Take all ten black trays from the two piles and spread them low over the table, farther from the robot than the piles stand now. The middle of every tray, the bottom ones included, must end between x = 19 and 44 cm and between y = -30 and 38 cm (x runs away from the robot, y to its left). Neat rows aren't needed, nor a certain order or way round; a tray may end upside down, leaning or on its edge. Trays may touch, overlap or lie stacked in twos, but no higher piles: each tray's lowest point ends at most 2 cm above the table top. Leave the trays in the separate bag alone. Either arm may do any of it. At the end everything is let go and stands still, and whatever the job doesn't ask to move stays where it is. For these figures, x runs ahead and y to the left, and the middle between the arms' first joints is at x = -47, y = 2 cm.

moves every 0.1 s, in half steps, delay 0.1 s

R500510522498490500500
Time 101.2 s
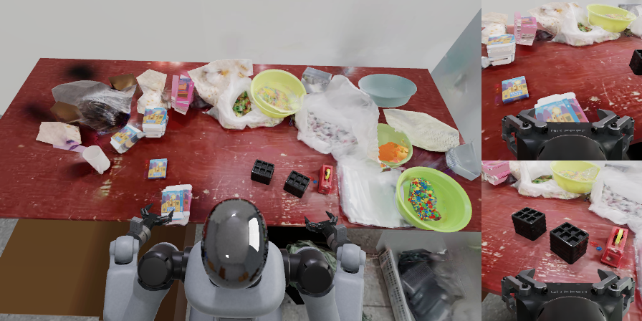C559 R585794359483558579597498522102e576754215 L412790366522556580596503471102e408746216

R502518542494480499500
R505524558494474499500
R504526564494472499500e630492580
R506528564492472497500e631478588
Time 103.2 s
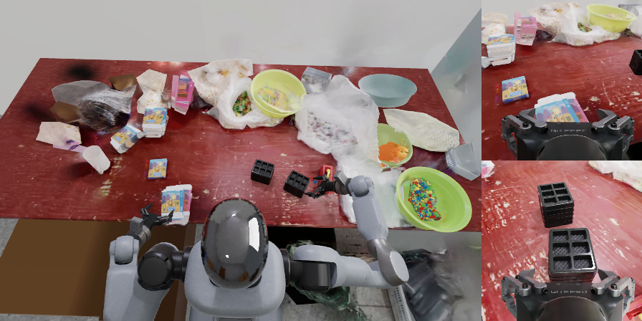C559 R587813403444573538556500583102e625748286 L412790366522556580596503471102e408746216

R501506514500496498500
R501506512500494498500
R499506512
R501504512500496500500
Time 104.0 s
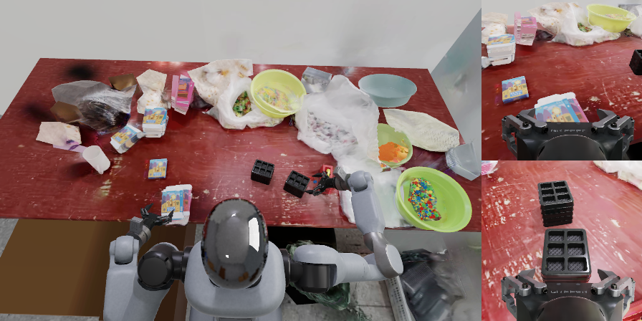C559 R587815407443574535552500586102e623750292 L412790366522556580596503471102e408746216

R487512509
R475526516
R462538522
R462542524
R468534519
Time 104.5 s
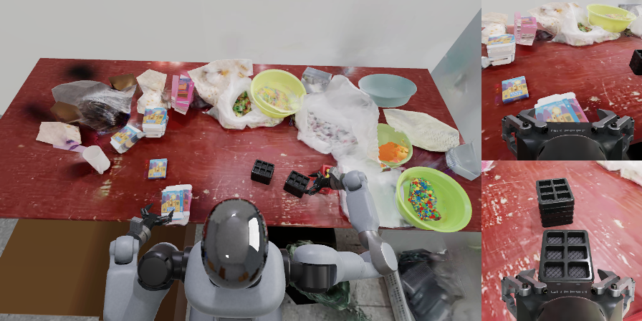C559 R582820410443574535552500586102e621753295 L412790366522556580596503471102e408746216

R475526514
R487516511
R491510507
R496502504500500500480
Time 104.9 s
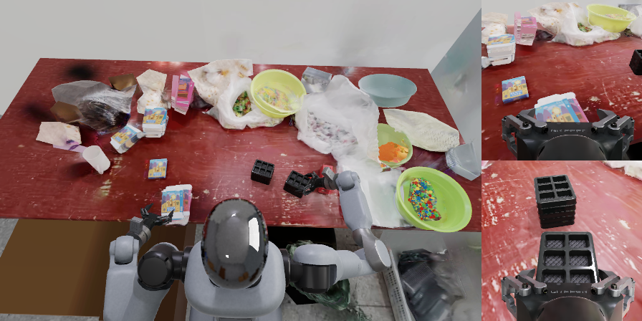C559 R578825412442574535552500586102e618756298 L412790366522556580596503471102e408746216

R498500502500500500480
R500486502500500500485
R500476504500500500490
R498456516502500500490
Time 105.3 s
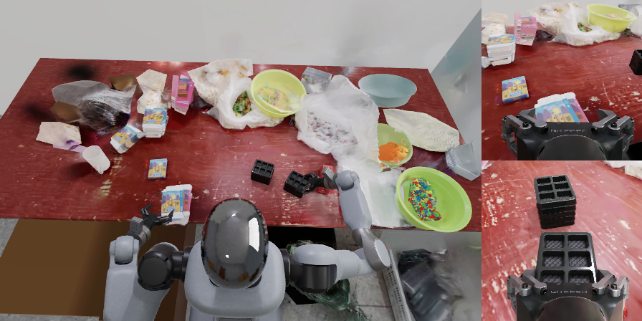C559 R577824412443574534551500586093e618756299 L412790366522556580596503471102e408746216

R494442527502502500490
R496458520
R499480510
hold
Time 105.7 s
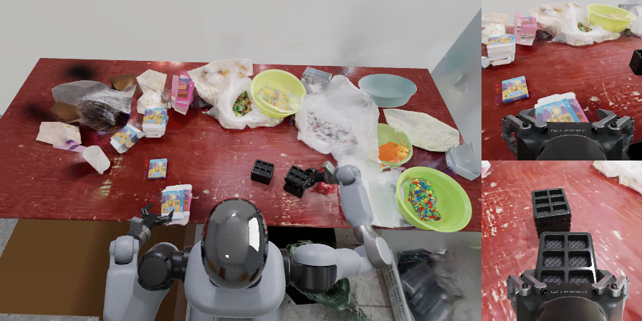C559 R577817416443574535552500585093e618755301 L412790366522556580596503471102e408746216

hold
R496502522500506500490
R490506543500514500490
R483510558500520500490
R482514562500520500490
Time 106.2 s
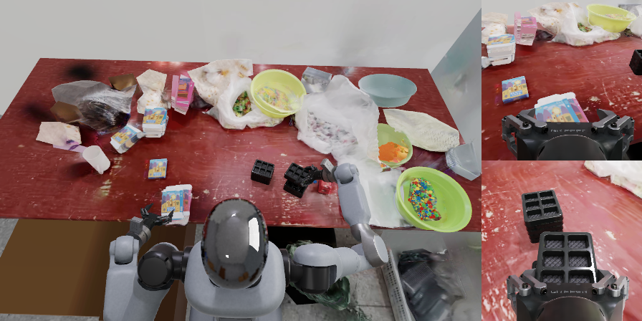C559 R576818423447574540560500580093e615757304 L412790366522556580596503471102e408746216

R480512564500520502490
R480512564500522502490
R482512564500522500490
R482510564500520500490
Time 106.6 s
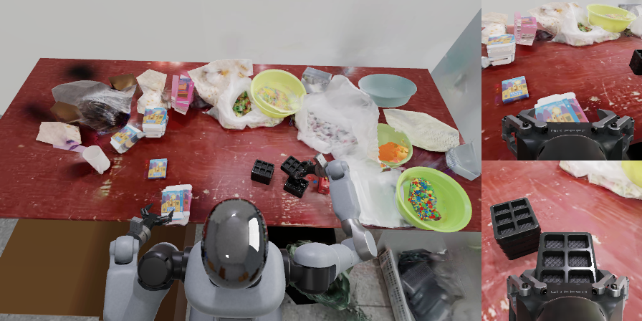C559 R572821436453574548571500570093e609762311 L412790366522556580596503471102e408746216

R482510566500520500490
R482512566500522500490
R480512564500522502490
R482510564500522502490
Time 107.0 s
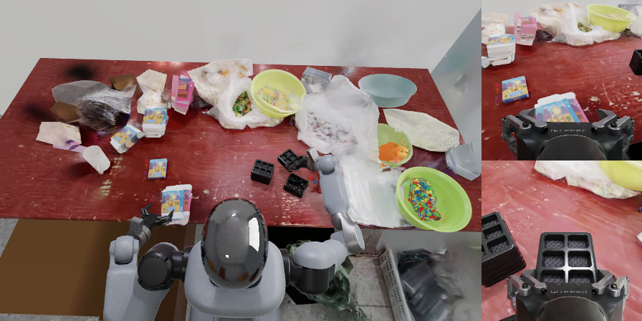C559 R569823449461575554581500558093e600765319 L412790366522556580596503471102e408746216

R484510566500522500490
R482510566500522500490
R480510564500522502490
R482512564500522502490
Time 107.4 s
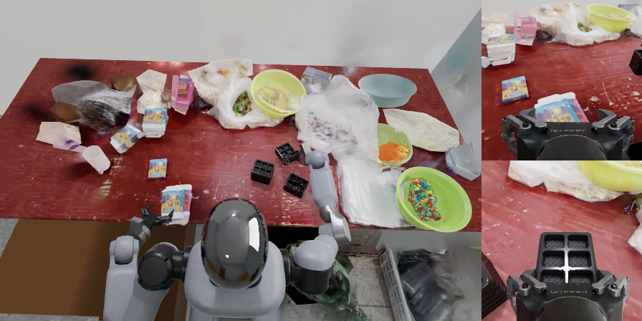C559 R566825462471574560589499545093e590767327 L412790366522556580596503471102e408746216

R484512564500520502490
R482514562500520500490
R480518560500522502490
R481520552498520502490e454478547
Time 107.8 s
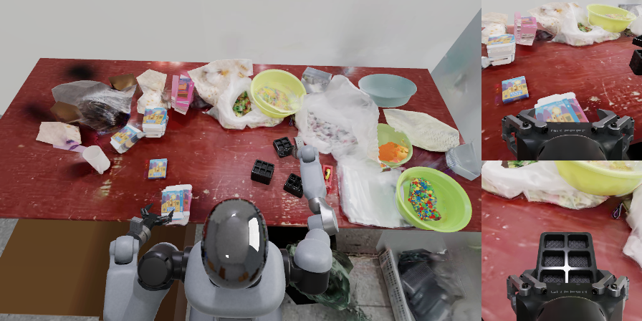C559 R563828475480574564595499531093e580766336 L412790366522556580596503471102e408746216

R487514535498512502490e475478534
R496518524500506498490
R498526518500506500490
R493528513498506500490
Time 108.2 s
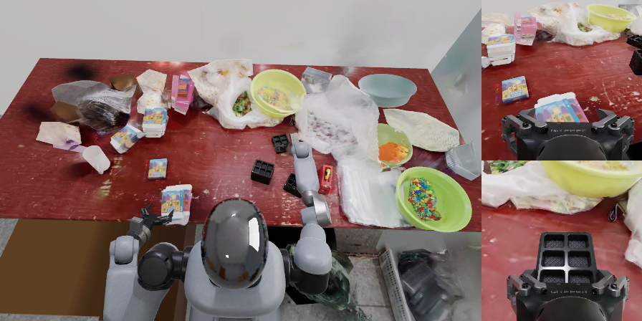C559 R562831480484574566597499525093e574763342 L412790366522556580596503471102e408746216

R495520513
R497514510500504500490
R501514506
R498514500e505492506
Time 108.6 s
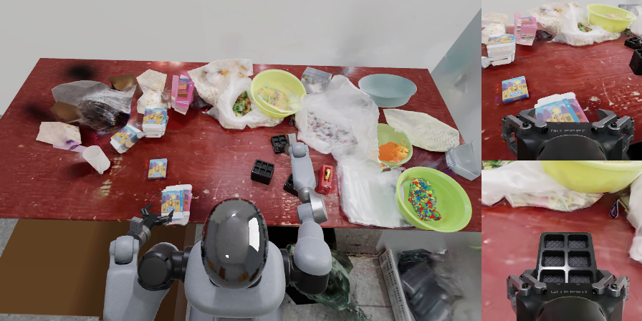C559 R561835482486574566598499522093e571761345 L412790366522556580596503471102e408746216

R500512500e509490505
R506514499
R506514499
R500508500
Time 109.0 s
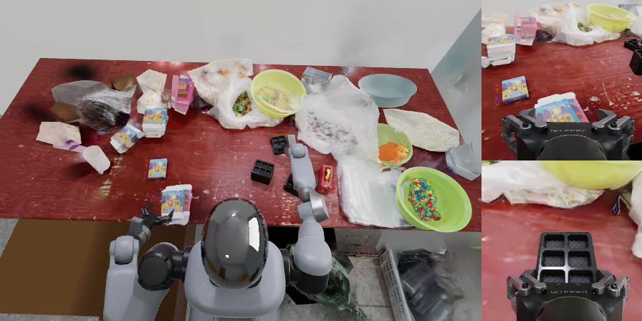C559 R561837482486574566598499521093e571760346 L412790366522556580596503471102e408746216

R496504500
R498504500
hold
R498504498
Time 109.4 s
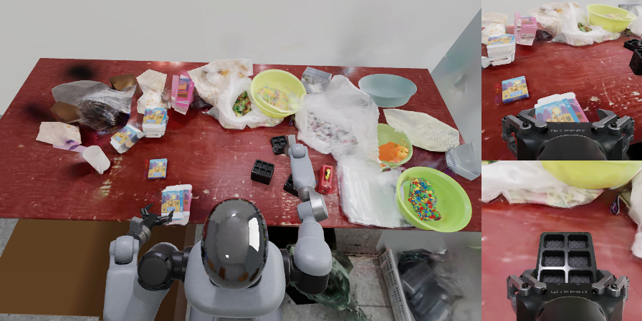C559 R561837483486574566598499521093e571760346 L412790366522556580596503471102e408746216

R498504498
R498504498
R498504498
R498502498
R498502498
R498502498
R498502498
R498502498
hold
R498504498500500502514
R500504498500500502510
R503480488500500500508
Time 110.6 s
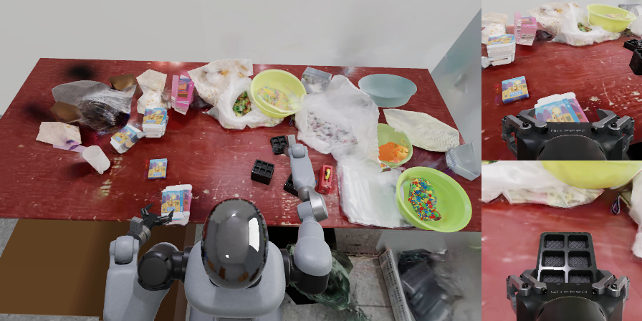C559 R561838482486574566598500522099e573760345 L412790366522556580596503471102e408746216

R506454479
R505428471502496500500
R503418464502494502500
R500434454504482496500
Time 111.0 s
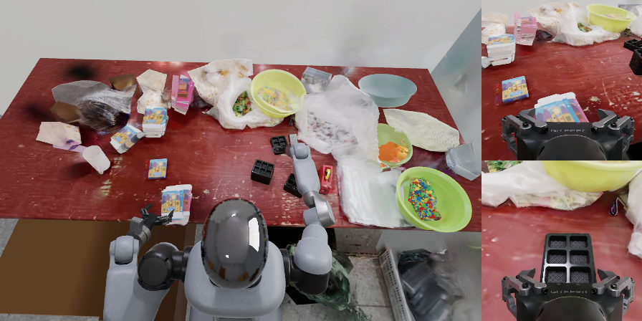C559 R560829477484574565598502522102e580762340 L412790366522556580596503471102e408746216

R495452444501472492500e608448470
R487462443502468496500
R479462448502468498500
R481468448502468498500
